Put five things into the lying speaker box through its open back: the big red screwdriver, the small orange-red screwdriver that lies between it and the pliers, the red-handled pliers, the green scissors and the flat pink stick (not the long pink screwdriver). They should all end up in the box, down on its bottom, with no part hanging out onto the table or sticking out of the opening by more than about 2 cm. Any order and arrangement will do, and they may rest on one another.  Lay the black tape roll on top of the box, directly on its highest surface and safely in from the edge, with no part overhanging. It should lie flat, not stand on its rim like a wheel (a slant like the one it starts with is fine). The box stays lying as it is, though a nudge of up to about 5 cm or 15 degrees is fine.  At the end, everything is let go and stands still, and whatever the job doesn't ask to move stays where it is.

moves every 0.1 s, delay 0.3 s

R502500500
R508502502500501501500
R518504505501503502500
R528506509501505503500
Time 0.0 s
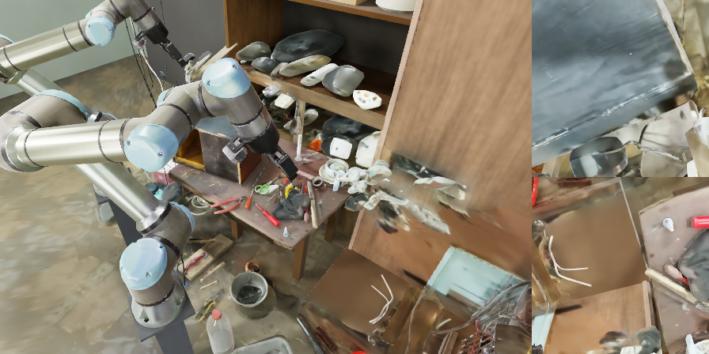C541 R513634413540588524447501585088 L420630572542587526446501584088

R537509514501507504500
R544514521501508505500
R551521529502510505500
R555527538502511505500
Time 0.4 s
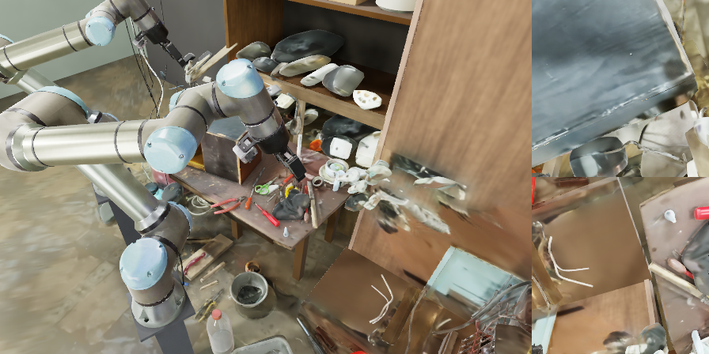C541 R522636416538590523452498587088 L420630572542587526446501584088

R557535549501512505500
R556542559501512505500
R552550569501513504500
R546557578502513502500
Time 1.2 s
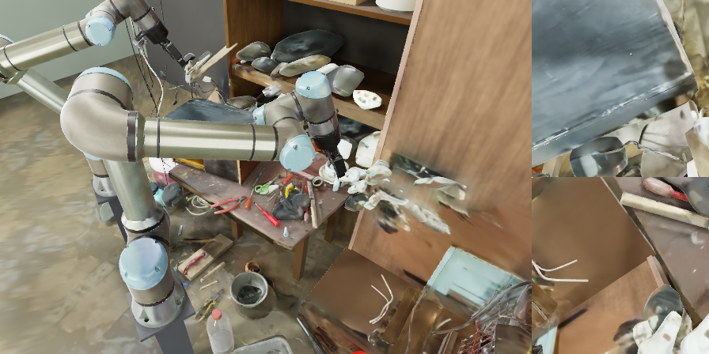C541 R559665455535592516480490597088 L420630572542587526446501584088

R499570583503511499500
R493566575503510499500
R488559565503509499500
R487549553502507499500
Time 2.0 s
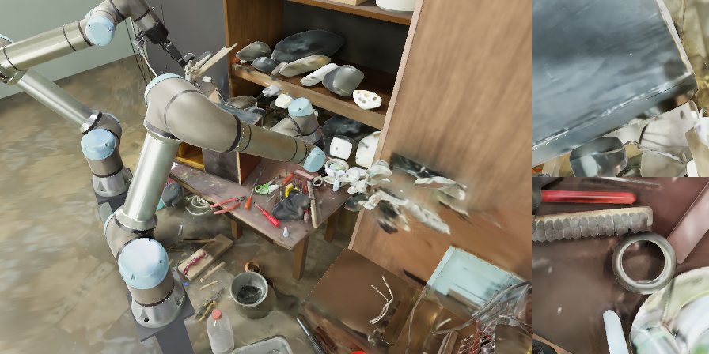C541 R560710506539591513504485599088 L420630572542587526446501584088

hold
hold
hold
hold
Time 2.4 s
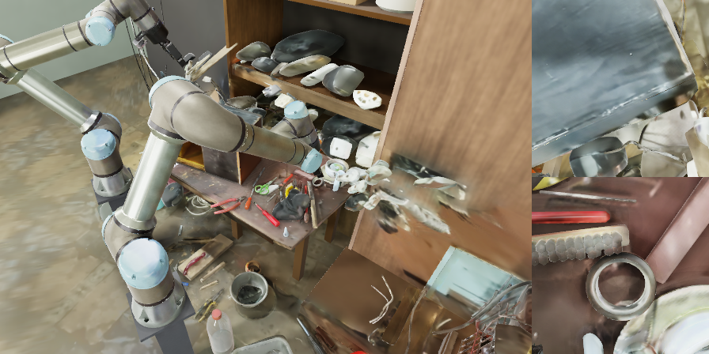C541 R559712509540591512505484599088 L420630572542587526446501584088

R500506501500499500481
R500512501500498500481
R499517502500498500482
R499514501
R499513501500499500500
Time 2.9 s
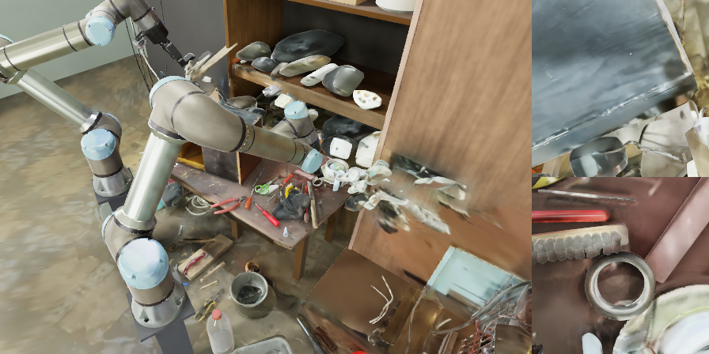C541 R559714509540591513504484599072 L420630572542587526446501584088

R499514501
R499517501500498500500
R499513501
R499513501500498501500
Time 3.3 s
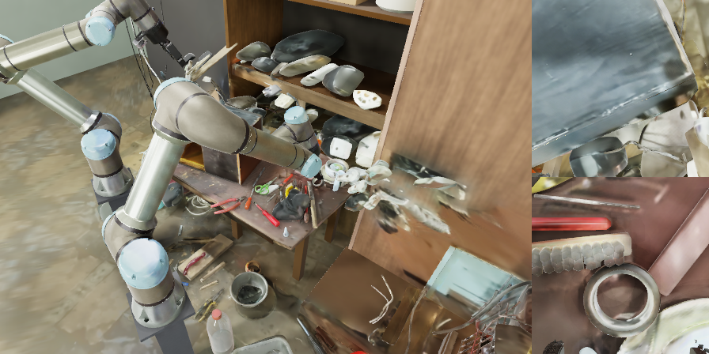C541 R559719509540591513503484599069 L420630572542587526446501584088

R500515501500498501500
R500518501
R500513500500498500500
R500513500
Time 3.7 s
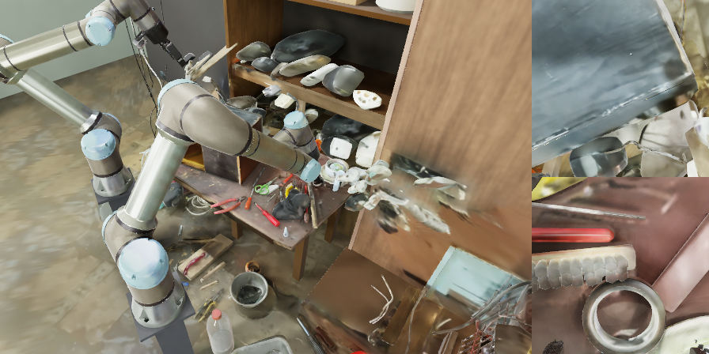C541 R559724510539591514501484599069 L420630572542587526446501584088

R500514501500498500500
R500518501
R499513500
R499510500500499500500
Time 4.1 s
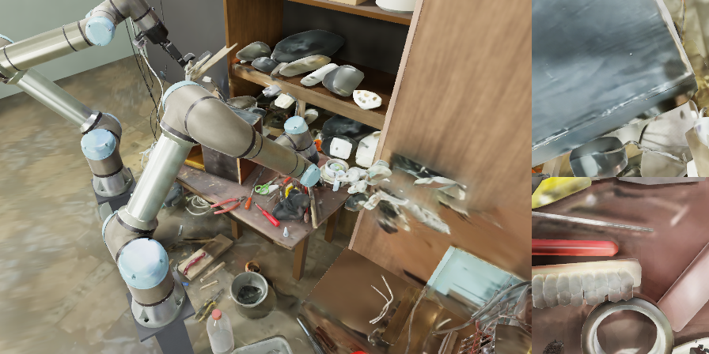C541 R559728510539591515499484599069 L420630572542587526446501584088

R500507500
R500506500500499500460
R500504500500499500460
R500502500500500500460
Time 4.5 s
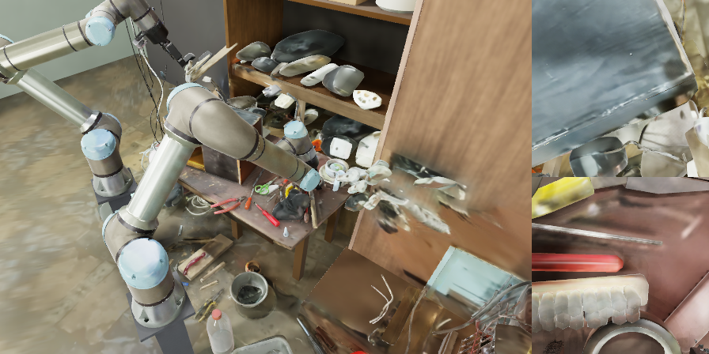C541 R559732511539591515498484599069 L420630572542587526446501584088

R500502499500500500460
R500502499500500500460
R499502499500500500460
R498487499
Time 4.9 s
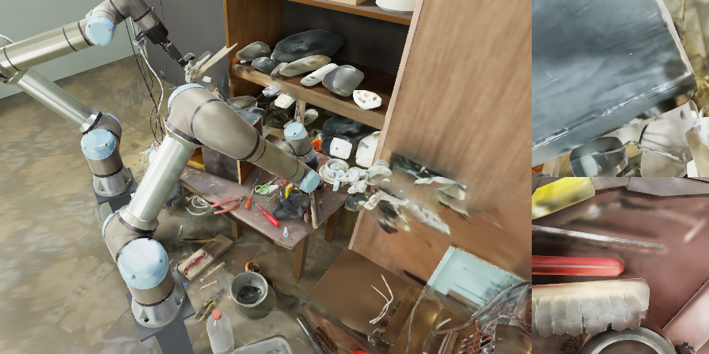C541 R559733511539591516497484599054 L420630572542587526446501584088

R497472500500499501490
R485455504500493500490
R474449510501487500490
R460451513500481500490
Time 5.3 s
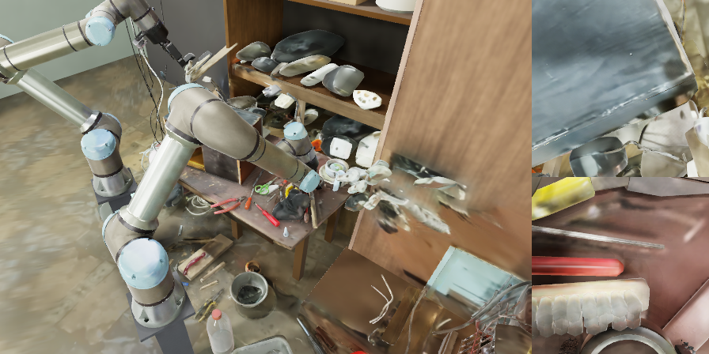C541 R558730510538591515497485599054 L420630572542587526446501584088

R456454515500479500490
R452457515500478500490
R453457515500478500490
R453457515500478500490
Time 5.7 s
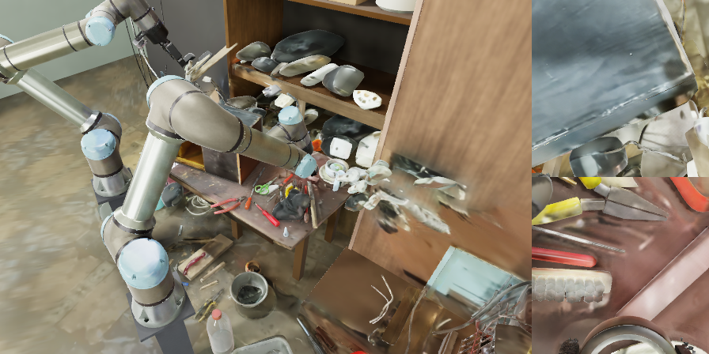C541 R547713515534591523478485596054 L420630572542587526446501584088

R453457516500478500490
R452456515500478500490
R452457515500478500490
R453455515500478500490
